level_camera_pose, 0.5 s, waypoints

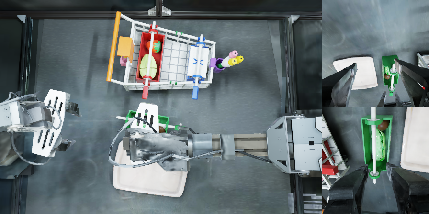R -37 740 46, 4 97 24, -17 24 -96, 27. L -221 712 41, 18 98 -4, 21 0 98, 61. Camera 862, 1 99 14, 100 -1 0
R491685261504597524483524404027 L445678260518598496521500598061

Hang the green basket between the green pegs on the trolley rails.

R491688263504597524483524404028 L445678260519598496521500598062
